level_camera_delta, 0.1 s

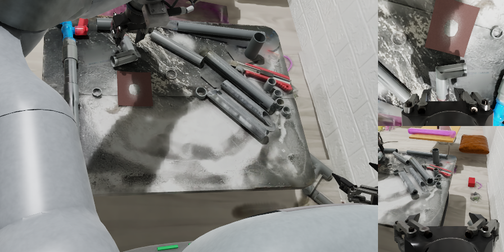R 512 737 360, -29 60 75, 94 2 35, 97. L 37 818 673, -8 98 19, -93 0 -37, 44. Camera 841, 19 85 49, 98 -22 0

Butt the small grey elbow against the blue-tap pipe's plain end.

L500509499500500500497
